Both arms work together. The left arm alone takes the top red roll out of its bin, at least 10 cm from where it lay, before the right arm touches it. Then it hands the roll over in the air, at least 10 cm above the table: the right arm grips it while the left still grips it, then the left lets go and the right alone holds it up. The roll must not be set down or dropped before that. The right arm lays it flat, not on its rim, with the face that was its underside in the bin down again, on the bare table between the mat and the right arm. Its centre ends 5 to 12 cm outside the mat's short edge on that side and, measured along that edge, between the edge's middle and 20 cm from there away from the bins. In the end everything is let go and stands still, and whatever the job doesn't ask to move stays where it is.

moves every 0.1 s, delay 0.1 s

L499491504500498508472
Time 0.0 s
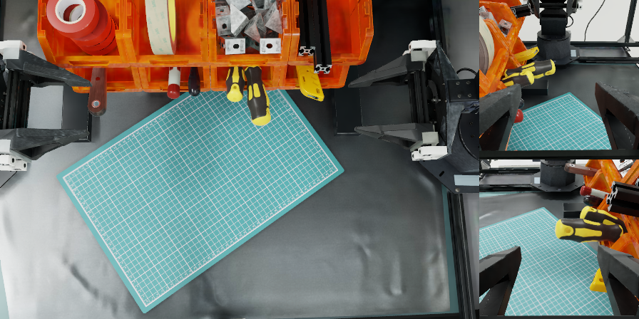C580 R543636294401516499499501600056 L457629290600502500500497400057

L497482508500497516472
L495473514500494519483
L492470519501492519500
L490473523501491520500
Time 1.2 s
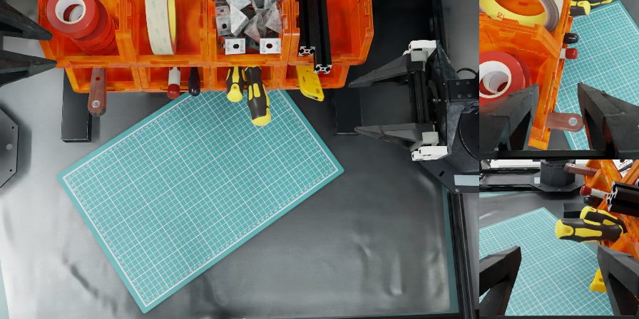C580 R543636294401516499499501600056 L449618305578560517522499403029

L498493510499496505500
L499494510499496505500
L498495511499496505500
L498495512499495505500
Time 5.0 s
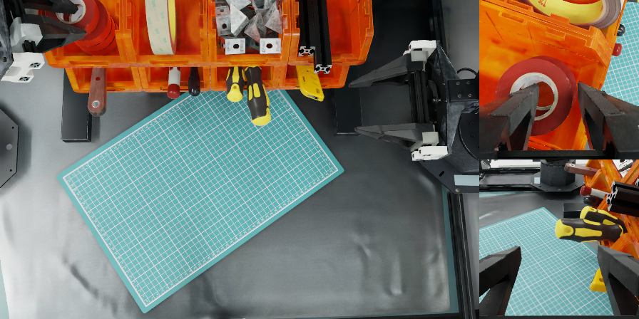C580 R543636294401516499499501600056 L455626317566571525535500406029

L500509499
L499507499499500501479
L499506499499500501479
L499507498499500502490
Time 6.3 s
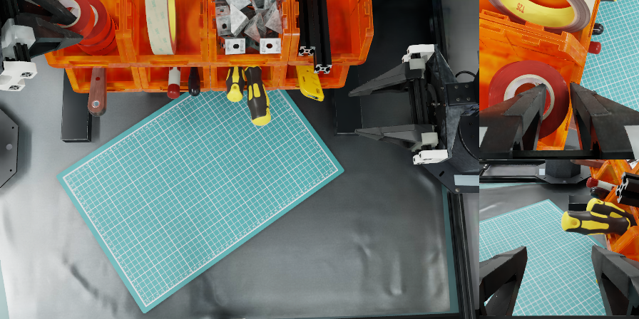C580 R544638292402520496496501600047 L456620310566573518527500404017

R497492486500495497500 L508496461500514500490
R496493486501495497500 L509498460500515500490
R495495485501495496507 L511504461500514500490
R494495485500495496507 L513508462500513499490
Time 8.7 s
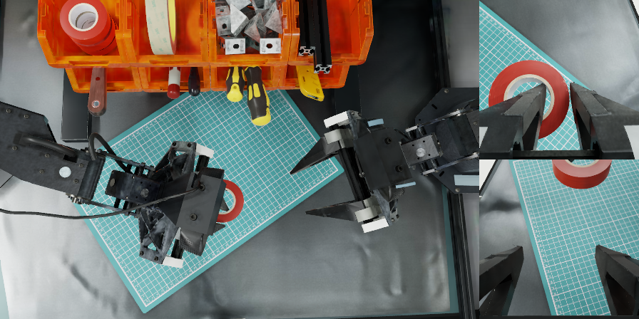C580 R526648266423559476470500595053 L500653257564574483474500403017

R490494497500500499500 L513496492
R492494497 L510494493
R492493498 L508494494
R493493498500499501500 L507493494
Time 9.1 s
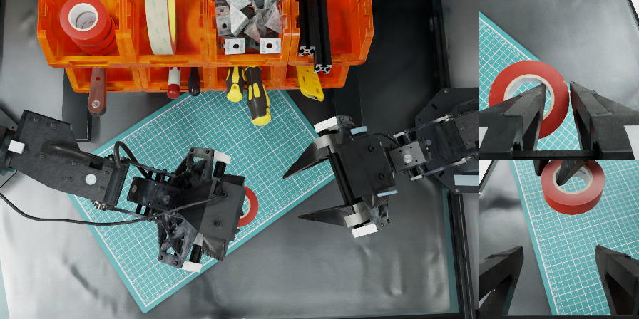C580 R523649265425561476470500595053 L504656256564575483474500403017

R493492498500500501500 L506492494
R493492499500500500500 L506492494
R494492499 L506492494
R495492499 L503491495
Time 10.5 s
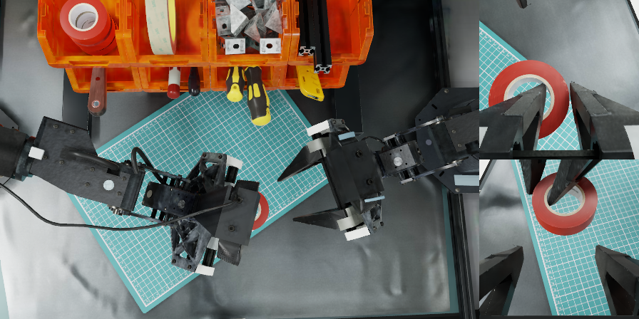C580 R522650264426563476469500595053 L508657255564574482474500404017

R497490500 L499490498
R497490500 L499493500
R497490500 L500494500
R497491500 L500494500
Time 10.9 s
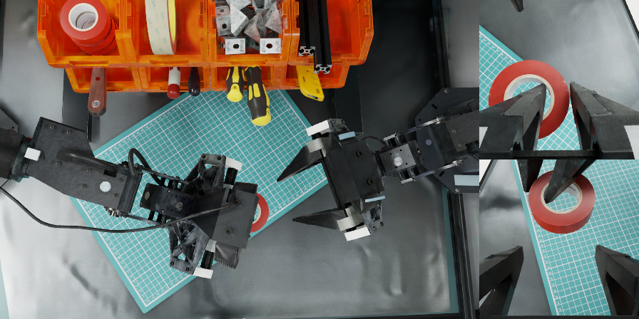C580 R521649264426563476469500595053 L508656254565574482473500404017

R498492501 L499495500
R498493500 L499495500
R498494501 L499495500
R498494501 L499495500
R498494501 L499495500
R498494501 L500496500
R498493501
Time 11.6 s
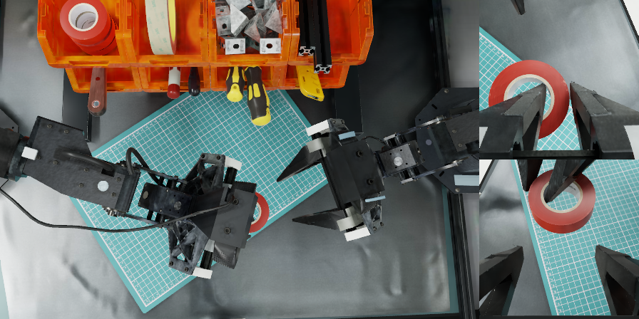C580 R521649264426563476469500595053 L508655254566573482473500404017

R498494500
R499496500
R500497501
R499496501
R494503499
R489510497
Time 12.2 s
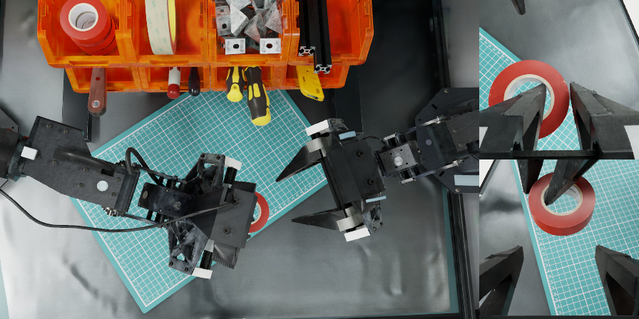C580 R521648264426562476469500595053 L508655254566573482473500404017

R485512496
R484511496
R485508497
R487504497
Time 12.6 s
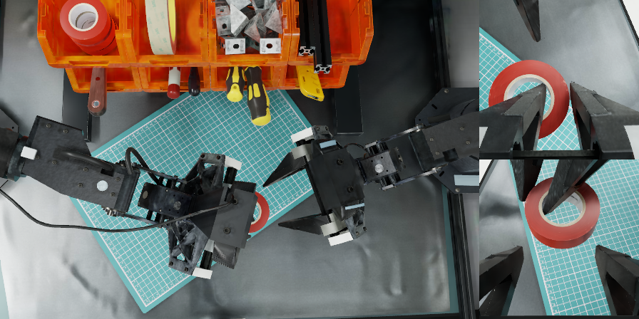C580 R516653262426562476469499595053 L508655254566573482473500404017

R489501497
R490498498
R491498499
R491498498
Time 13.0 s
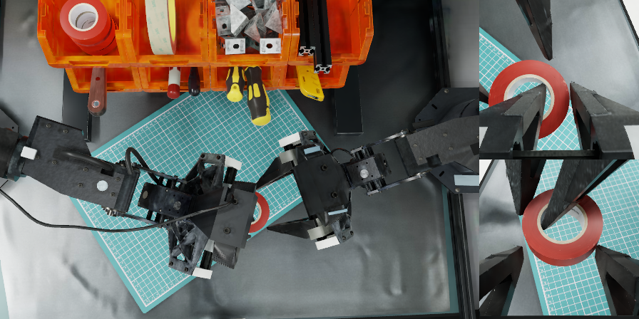C580 R513654261426562476469499595053 L508655254566573482473500404017

R494498499
R494497499
R494497500
R495496501499501501484
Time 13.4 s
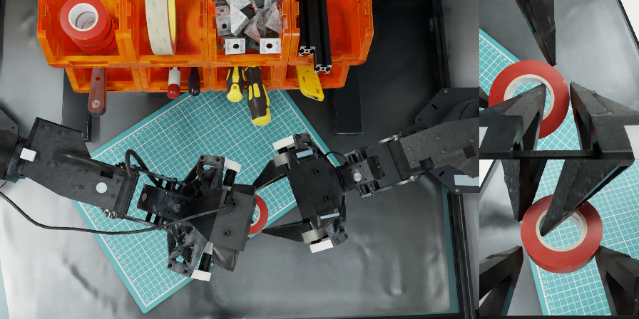C580 R511654260426563476468499595054 L507655253565573481473500404017

R496496502499501501484 L501500502
R496495503499501501485 L502500504
R497496503499502501486 L501500504
R497497503500502501486 L501500504
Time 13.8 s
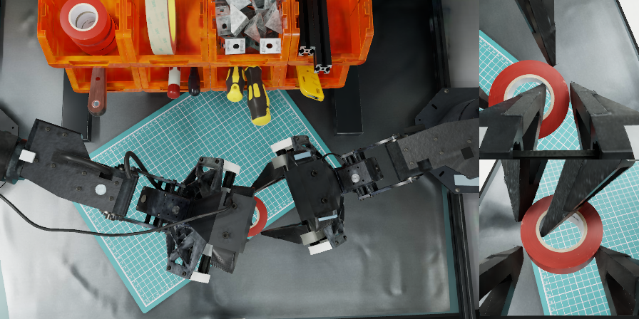C580 R511654259426563475468500595053 L507655252565573481473499404017

R497497504 L501500504
R497497504 L502500505
R497496504 L502499505
R497496504 L502499505
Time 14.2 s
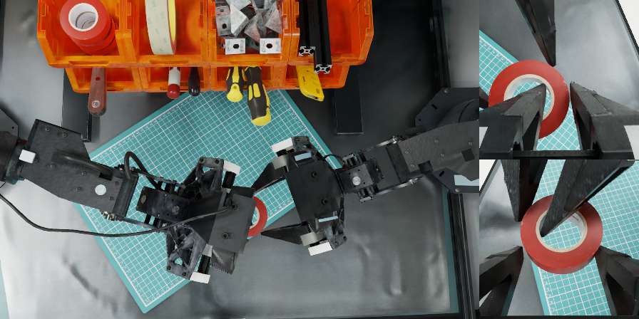C580 R511654259426563476468500595053 L507655252565573481472500404017

R497497504 L502500505
R497497504 L502499505
R497497504 L502500505
R497497504 L502499505
R497497504 L502500505501499499514
R497497504 L502500505501499499513
R497496503 L501500504501499499509
R497497503 L501501504
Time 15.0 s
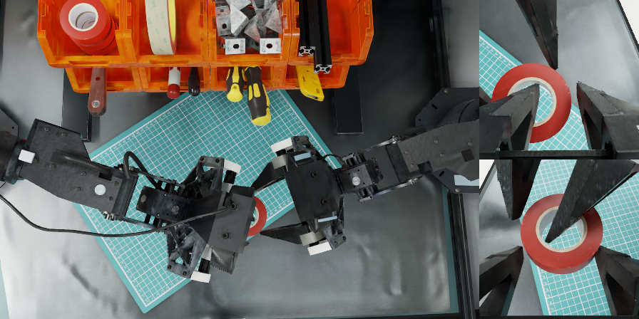C580 R510654259426563476469499595053 L508654253566573482473501404028

R497496503 L500501503
R498497503 L500502503
R498497504 L498496503
R498497504 L496489504
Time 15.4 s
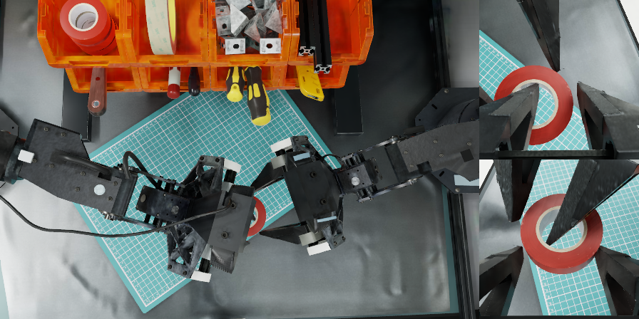C580 R510654259426563476469499595053 L508654253566573482473501404028

R498496504 L492479505
R499497503 L489471505
R509498506499502501490 L484467506
R520499510499504501490 L480467507
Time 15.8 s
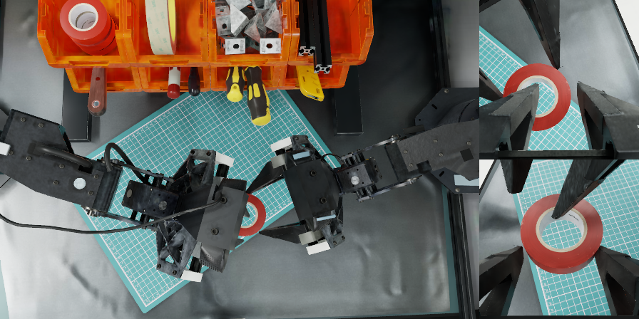C580 R510654260426563476469500595053 L505646254567572482474500404028

R519499509500504501490 L485478506
R521501509501505501490 L485483506
R524503508501506501490 L483485506
R530504510502509501490 L484489506
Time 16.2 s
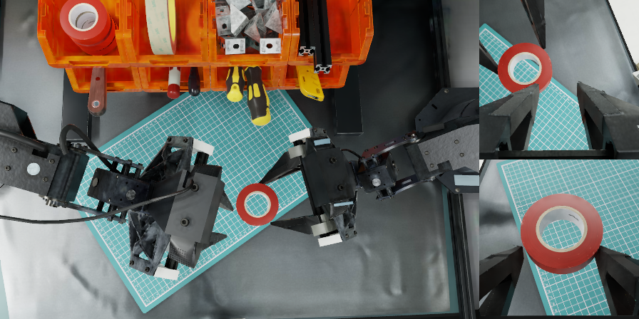C580 R516654263424562481478502597053 L499636256567572482474500404028

R533505512504511501490 L488496505
R537506514505515501490 L493503503
R539507516505518501490 L496509502501501503500
R540508517504520501490 L498510502501501503500
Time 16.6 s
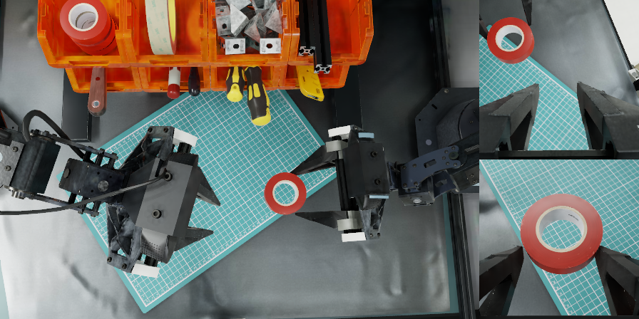C580 R527655267421562495496503600053 L496630256568571481474500404028

R539509519504521500490 L499511502501500503500
R537510518504522500490 L500511503501500503500
R536510519504523500490 L499512503501500503500
R535510519504522500490 L499511503502500503500
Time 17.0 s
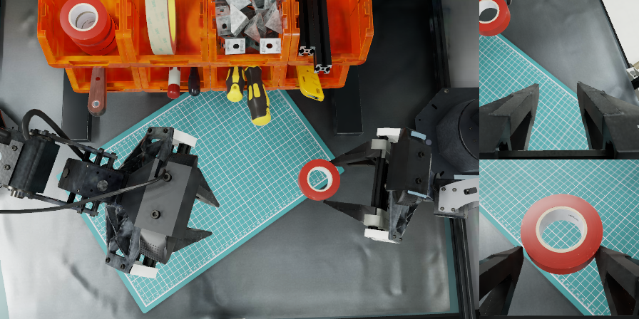C580 R540658271423562516523503597053 L495630256568571481473500404028

R535511519504523500490 L500511503502500503500
R534513519504523500490 L500510503
R534515519505523499490 L500510502
R533516519505523499490 L500510502
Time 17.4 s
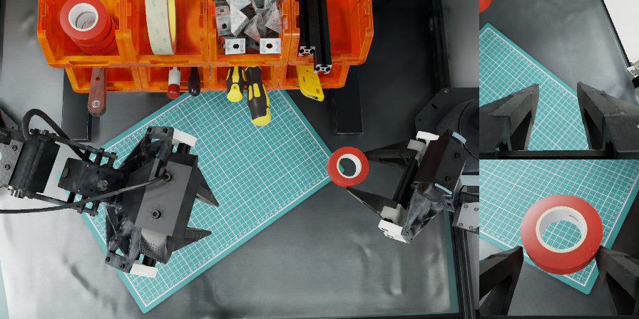C580 R551661275430562537549503587053 L495631256567571481473500404028

R532515518504523500490 L500510502
R531516518504523500490 L500510502
R530517518504523500490 L500511502
R528519517505523499490 L500510502
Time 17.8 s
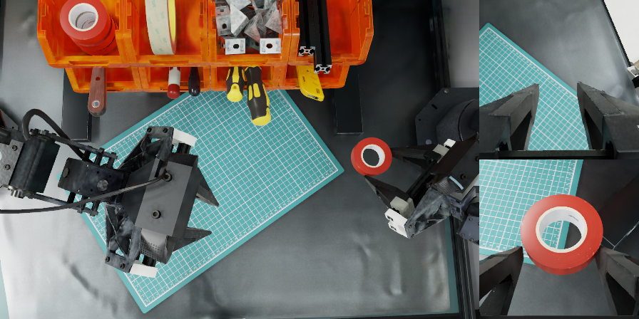C580 R561667280444562555572503570053 L495631256567571481473500404028

R527521516505523499490 L500510502
R525523515505523500490 L500510502
R521522513504521500490 L500510502
R514515511504515500490 L500509502
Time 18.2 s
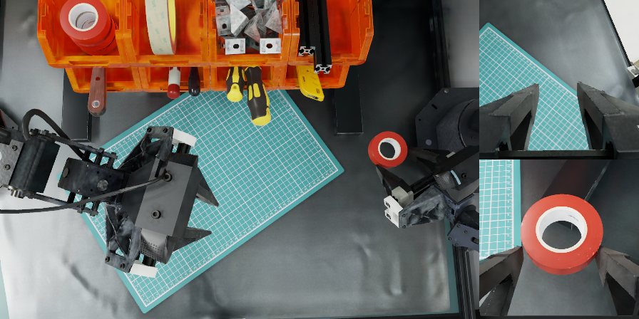C580 R570675283462562569588501547053 L495631256567572481473500404028

R509513509503513500490 L500509502
R507513508502513500490 L500509502
R506513508503512500490 L500509502
R505511508503510500490 L501507501
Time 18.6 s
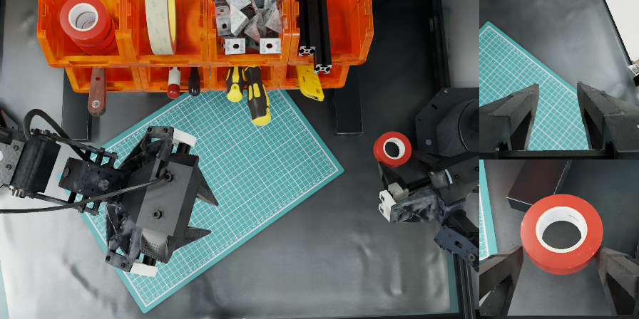C580 R573681284474562574594500533053 L495631257567572481473500404028

R504506508503507501490 L501504500
R503505507503505501490 L500503500
R502505507503503500490
R502506507503503500490
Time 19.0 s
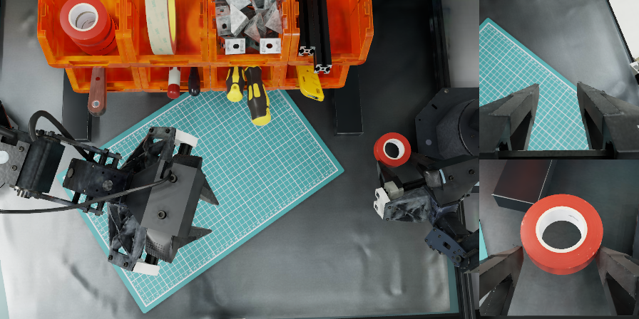C580 R574684284479562576596500526053 L495633257566573482473501404028

R502506507502503500490
R503505507503503500490
R502502507503502500490
R502500508503502500490
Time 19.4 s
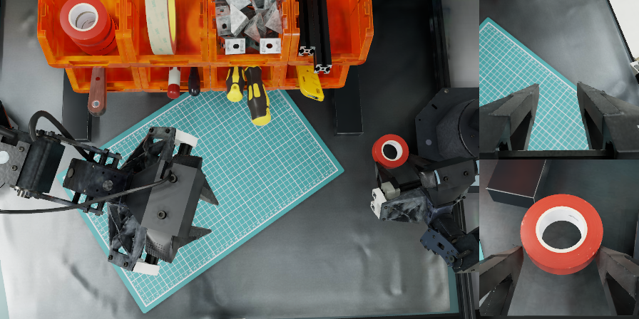C580 R574687284481562576597500525053 L495633257566573482473501404028

R501498507503501501490
R502498508503502501490
R501498508503501500490
R501498508503501500490
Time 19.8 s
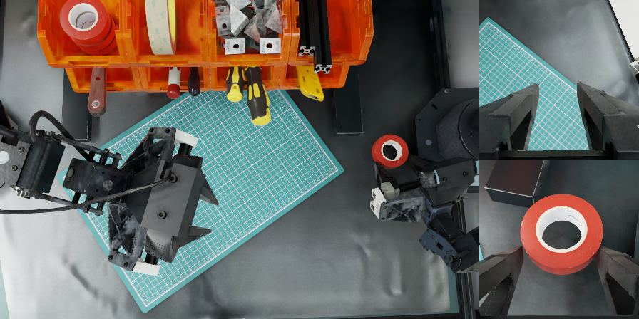C580 R574687284481562576597500524053 L495633257566573482473501404028

R502497508503501500490
R502497507503501500490
R502497508503501500490
R502497508503501500490
R501497507503501500490
R502497507503501500490
R502497507503501500490
R502497507503501500490
R502497507503501500490
R501497507503500500490
R501498507503500500490
R501498506
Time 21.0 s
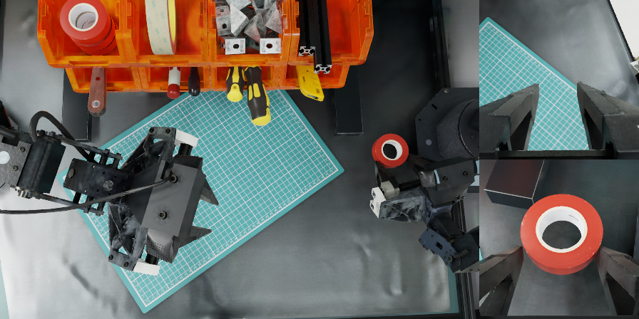C580 R574687285481562577597500524053 L495633257566573482473501404028

R502499506
R502499506
R502499506
R502499506
R502499506
R502499506
R501499504
R501499503
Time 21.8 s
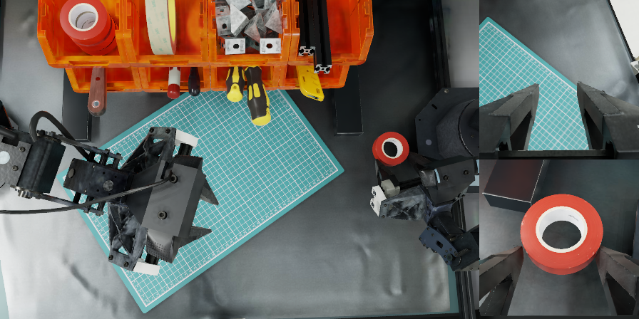C580 R575687286481560577597500524053 L495633257566573482473501404028

hold
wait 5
R499508498
R499515496500498500490
R499516496
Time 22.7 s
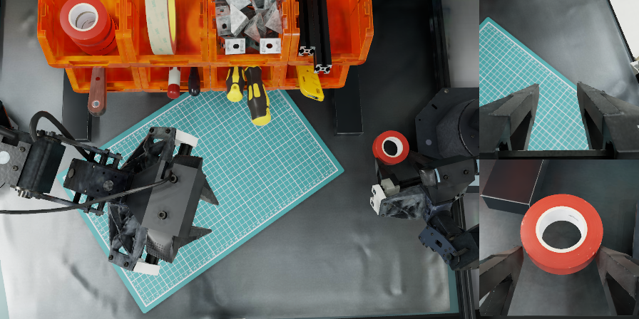C580 R575688286481560578597500523053 L495633257566573482473501404028

R500515497
R500514498
R501512498
R501511498
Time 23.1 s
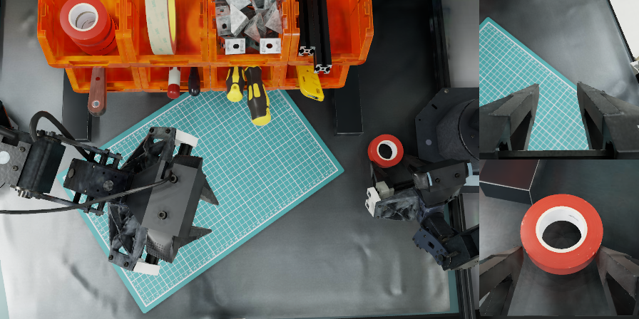C580 R574692285481560578597500524053 L495633257566573482473501404028

R501509498
R501509499
R501509498
R501508499
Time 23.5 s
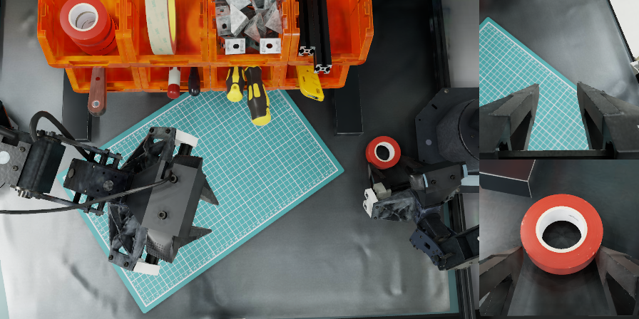C580 R574695285481560578597500524053 L495633257566573482473501404028

R501506499
R501504499
R501502499
R501501499
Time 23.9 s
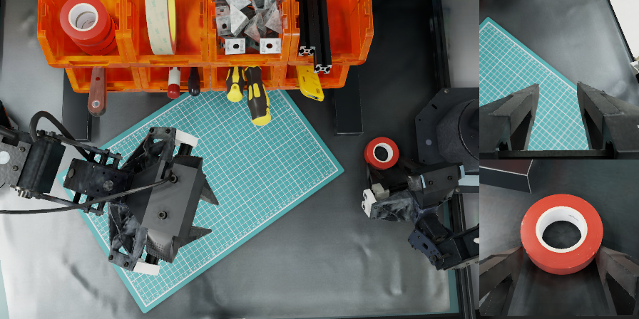C580 R574697285481560578597500524053 L495633257566573482473501404028

R501501498
R501501499
R501501499
R501501499
R501501499
R501501498
R501501499
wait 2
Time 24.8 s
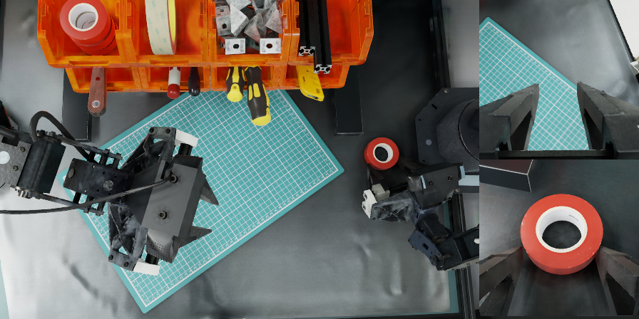C580 R574697285480560578597500525053 L495633257566573482473501404028

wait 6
R501501500500499500514
hold
hold
hold
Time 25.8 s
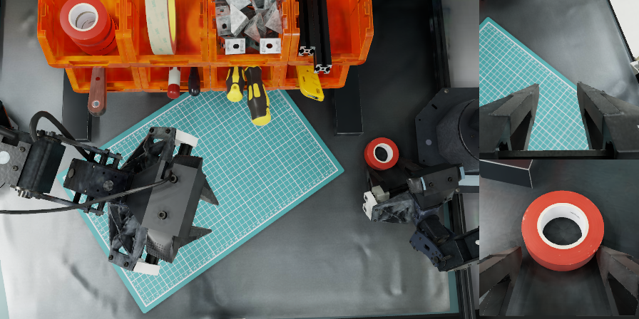C580 R574697284479560577597500526055 L495633257566573482473501404028

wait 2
R500499497
R500499493
R501496488
R501492484
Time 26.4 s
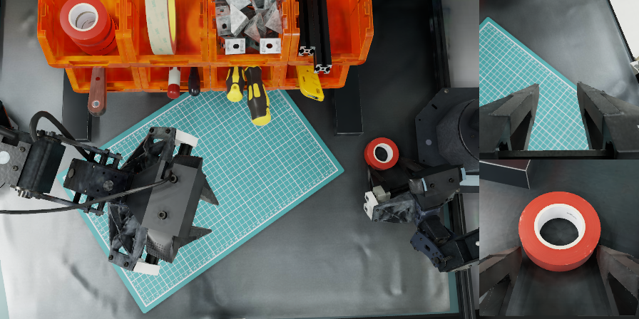C580 R575697284480559578597499526056 L495633257566573482473501404028

R501480485
R500470486
R500463488
R500460491
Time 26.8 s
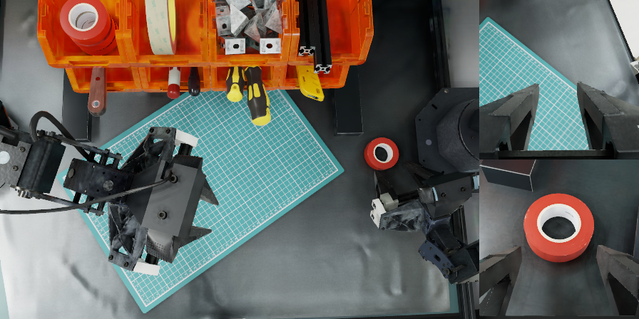C580 R576690281480558579597499526056 L495633257566573482473501404028

R499473493
R498487494
R497496495
R497498494
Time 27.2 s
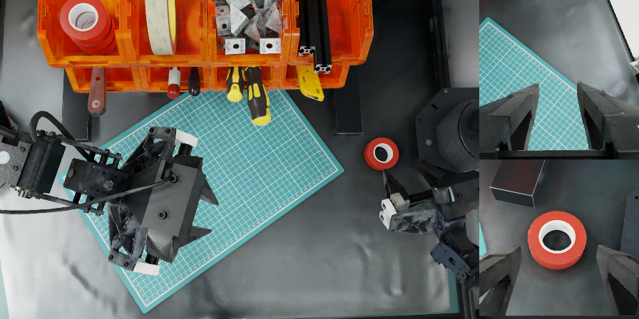C580 R576682280480558579597499525056 L495633257566573482473501404028

R497498495
R497498495
R497498494
R497498495
R497498495
R497498495
R497498494
R497498495
R498498496
R498498497
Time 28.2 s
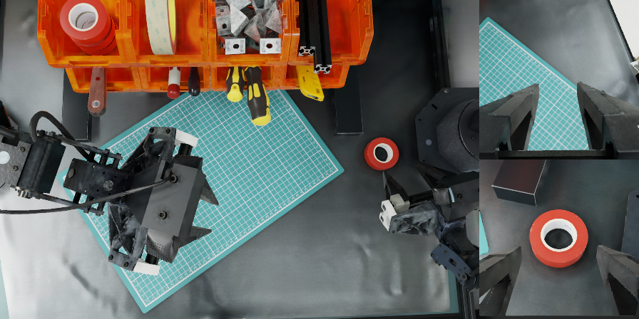C580 R576682280480559578597499525056 L495633257566573482473501404028

R498499496
R498499497
R498499497
R498499497
R498499497
R498499497
R498499497
R498499497
R498499497
R499499497
R499499498
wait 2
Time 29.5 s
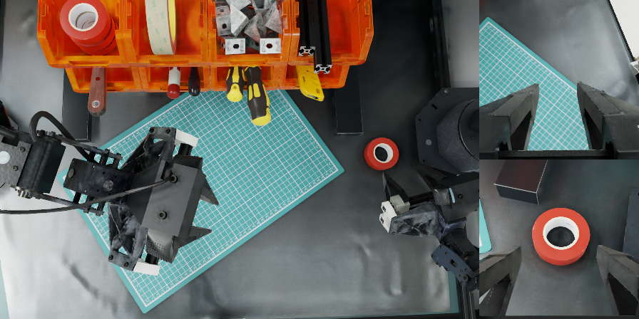C580 R576682279480560578597500526056 L495633257566573482473501404028

hold
hold
hold
hold
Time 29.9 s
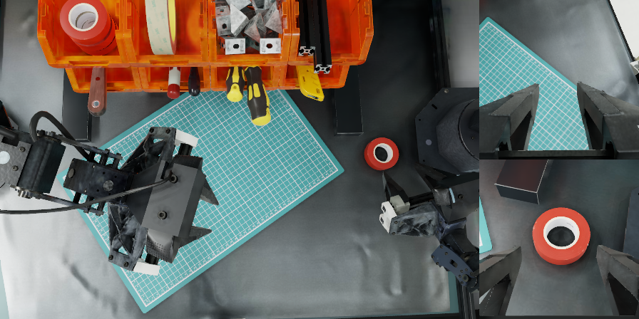C580 R576682279479560578597500526056 L495633257566573482473501404028

hold
hold
hold
hold
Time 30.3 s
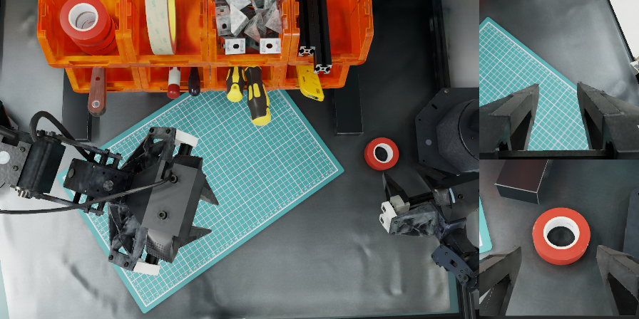C580 R576682279479560578597500526056 L495633257566573482473501404028

hold
hold
hold
hold
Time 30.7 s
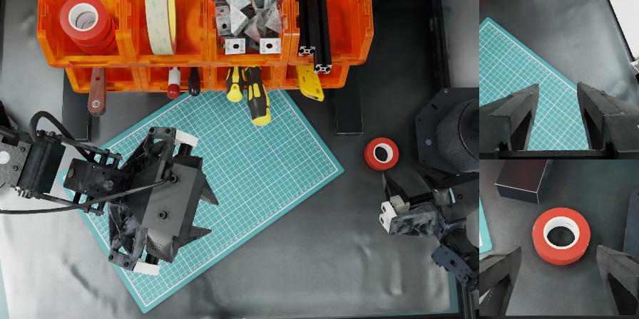C580 R576682279479560578597500526056 L495633257566573482473501404028

done
